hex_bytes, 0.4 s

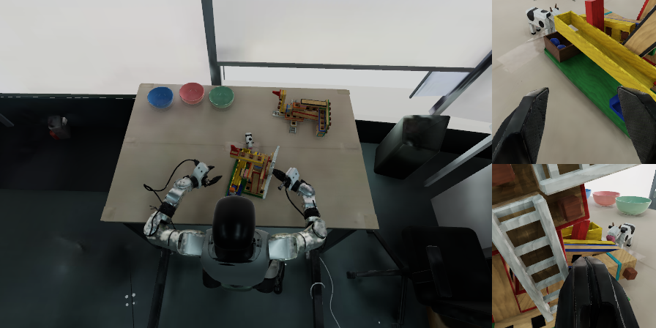R 137 1029 529, -79 1 61, 61 2 79, 0. L -106 1036 525, 75 33 58, 62 -2 -79, 53. Camera 1139, 2 88 48, 100 -2 0

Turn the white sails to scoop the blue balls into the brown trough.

7A162074E7FE8057FFFFF800800800800800800585
